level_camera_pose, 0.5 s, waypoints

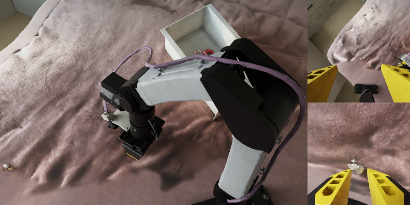R -22 682 348, -1 100 -3, 56 3 83, 34. L -375 385 308, -16 87 46, 96 2 29, 94. Camera 706, 1 81 59, 100 -1 0
R495670337499600497556503583034 L406596327484587546596502529094

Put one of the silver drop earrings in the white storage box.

R495673337499600497557504582028
